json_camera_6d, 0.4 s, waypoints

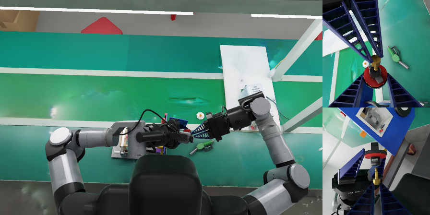R 132 116 950, -88 35 33, 41 90 16, 11. L 109 114 1000, 73 5 68, -9 100 3, 41. Camera 1227, 1 -41 -91
{"right": {"position": [0.132, 0.116, 0.950], "rotation": [0.243, -0.274, 0.931, 0.413, 0.897, 0.156], "gripper": 0.011}, "left": {"position": [0.109, 0.114, 1.000], "rotation": [0.675, 0.086, -0.733, -0.093, 0.995, 0.032], "gripper": 0.041}}

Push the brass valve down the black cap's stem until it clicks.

{"right": {"position": [0.130, 0.114, 0.958], "rotation": [0.222, -0.268, 0.937, 0.409, 0.898, 0.160], "gripper": 0.000}, "left": {"position": [0.109, 0.114, 1.000], "rotation": [0.675, 0.086, -0.733, -0.092, 0.995, 0.032], "gripper": 0.000}}
